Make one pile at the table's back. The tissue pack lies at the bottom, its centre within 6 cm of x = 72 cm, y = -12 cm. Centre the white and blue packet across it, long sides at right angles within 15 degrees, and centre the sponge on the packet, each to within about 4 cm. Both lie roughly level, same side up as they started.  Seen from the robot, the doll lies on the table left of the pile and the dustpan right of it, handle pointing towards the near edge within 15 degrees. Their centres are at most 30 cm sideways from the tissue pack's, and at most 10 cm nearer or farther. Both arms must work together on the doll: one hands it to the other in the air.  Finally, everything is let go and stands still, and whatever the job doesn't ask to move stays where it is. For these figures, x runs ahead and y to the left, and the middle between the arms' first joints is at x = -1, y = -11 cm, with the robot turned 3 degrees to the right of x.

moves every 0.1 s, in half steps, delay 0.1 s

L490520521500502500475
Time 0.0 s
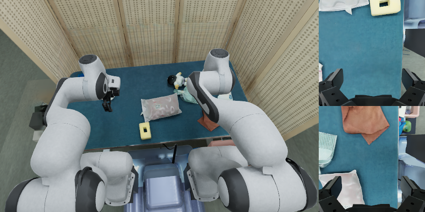C559 R559702378502600501505501400085e564619259 L433703372501600499505499400085e438618257

L482538545500504500475
L467566575500504500478
L464574591500506500488
L459578597
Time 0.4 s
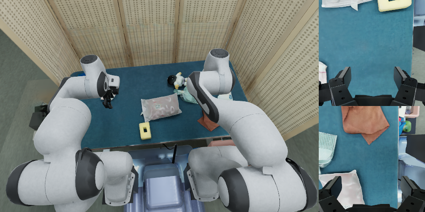C559 R559702378502600501505501400085e564619259 L428715385501600500502500400059e437614272

L459578597500504502500
L459578597500506502500
L461578599500506500500
L461578599500506500500
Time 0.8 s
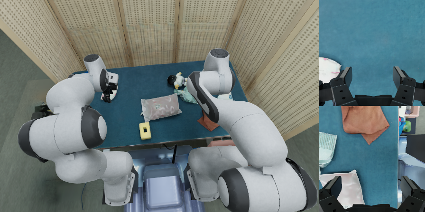C559 R559702378502600501505501400085e564619259 L419732404500600499499499400060e435613300

L461578599
L463578597500504500500
L461580597500506500500
L459580599
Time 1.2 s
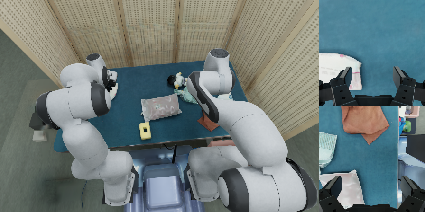C559 R559702378502600501505501400085e564619259 L411749423500600499495499400060e432621327

L461580599500504500500
L465574593500506498500
L468568587500506498500
L476550564
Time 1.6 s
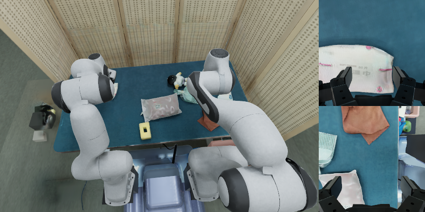C559 R559702378502600501505501400085e564619259 L403765442500600500491500400060e429635346

L484534547500504500500
L496512522
L499502508
hold
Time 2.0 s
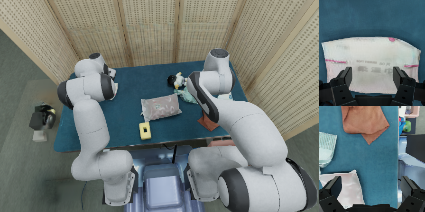C559 R559702378502600501505501400085e564619259 L401769448499600500490500401060e427642352

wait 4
L498516502
L494530501
L494536503
L497530506
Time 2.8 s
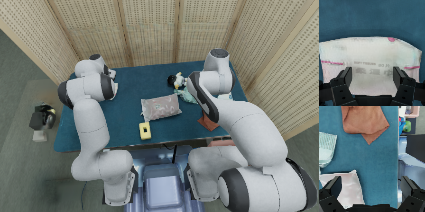C559 R559702378502600501505501400085e564619259 L400774447500600499490499401060e427644353

L529512513
L556508519502496500500
L580506523500492500500
L580508523500492500500
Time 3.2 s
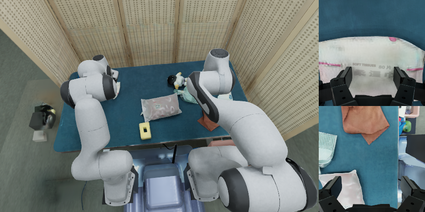C559 R559702378502600501505501400085e564619259 L410774450500600500492500400060e429645355

L572508523500492500500
L572508523500492500500
L578508521500492500500
L580508523500492500500
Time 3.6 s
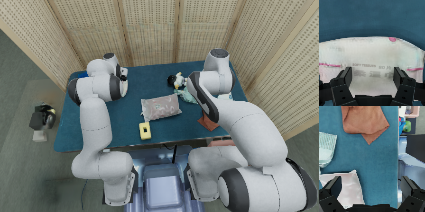C559 R559702378502600501505501400085e564619259 L426774455500600500497500400060e436647356

L576508521500492500500
L576508521500494500500
L578506523500494500500
L578506523498492500500
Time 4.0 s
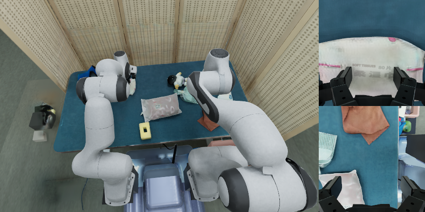C559 R559702378502600501505501400085e564619259 L442774459500600500502500400060e442650358

L576508523498492502500
L576508523500492502500
L576508523500492502500
L574508521500492500500
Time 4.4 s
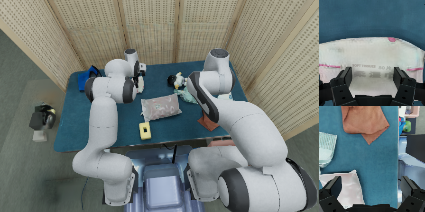C559 R559702378502600501505501400085e564619259 L458774463500600500508500400060e449654360

L574506523500494500500
L576506523500494500500
L580508523500492500500
L578508523500492502500
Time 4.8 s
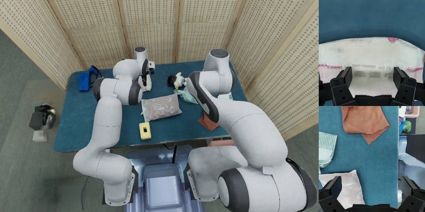C559 R559702378502600501505501400085e564619259 L471774467500600500512500401060e454659361

L564508520500494502500
L553508517500494502500
L523508510
L506506505
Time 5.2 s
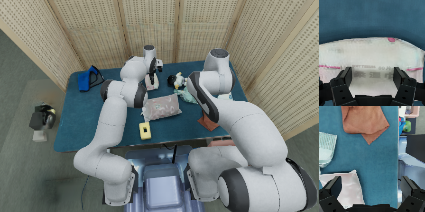C559 R559702378502600501505501400085e564619259 L484775470500600499516499401060e459665363

L498496500
L498484500
L498486500
L498492500
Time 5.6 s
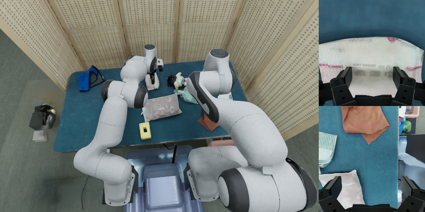C559 R559702378502600501505501400085e564619259 L484772470500600500516500401060e459665363

L500504500
L500504500
hold
hold
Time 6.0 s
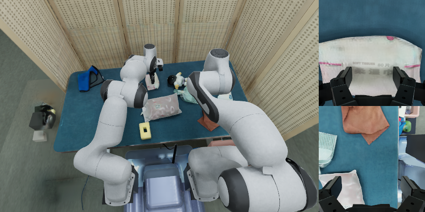C559 R559702378502600501505501400085e564619259 L484773470499600500516500401060e459664362

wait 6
R518516518500502500475 L483480490498492500525
R535534535500506500475 L464460481498482498525
R561558560500508500478 L424454457494466497522
R570568571500506500486 L397464440492456499513
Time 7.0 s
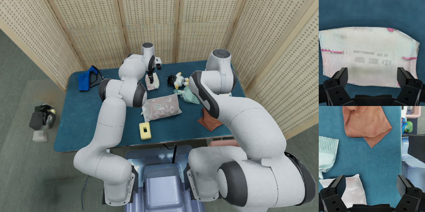C559 R565709384502600501501501400065e564616268 L476766467500600498531498405081e456657360

R578568575500506500495 L382480431492456499500
R578570575500506500500 L388480434494458499500
R575570577500506500500 L388476432494460499500
R575570577500506500500 L386478433494460501500
